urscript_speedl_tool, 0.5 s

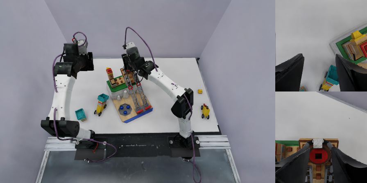R -52 668 618, -40 44 81, 90 -1 44, 35. L -289 621 552, 1 60 80, 100 0 -1, 56. Camera 950, 1 86 51, 100 -1 0

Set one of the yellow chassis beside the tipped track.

speedl(in_tool([-0.003, 0.041, -0.116, -0.05, -0.09, 0.02]), a=5) # right
rq_move(151) # right
speedl(in_tool([0.000, 0.000, 0.000, 0.00, 0.00, 0.00]), a=5) # left
rq_move(98) # left
